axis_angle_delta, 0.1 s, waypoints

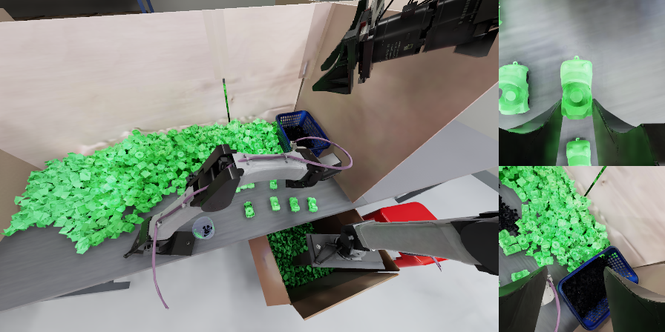R 286 -153 442, 53 76 -38, 84 -40 37, 60. L 245 -166 42, 62 0 -79, 2 -100 2, 31. Camera -75 -1 569, 61 3 -79, 3 -100 -2

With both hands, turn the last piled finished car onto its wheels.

right position: -0.2 0.1 0.2; rotation: 0.07 -0.83 0.55 1.1; gripper: 6.0
left position: -0.8 0.4 -1.3; rotation: 0.81 0.13 -0.57 2.1; gripper: 0.0
